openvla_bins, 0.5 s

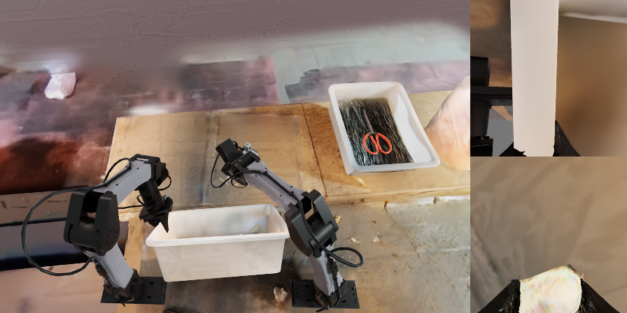R 4 59 941, -7 11 99, 84 54 0, 44. L -240 249 834, 23 92 33, 97 -26 4, 12. Camera 922, -2 -47 -88

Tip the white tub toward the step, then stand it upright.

126 132 157 130 136 143 81 128 128 128 128 128 128 0
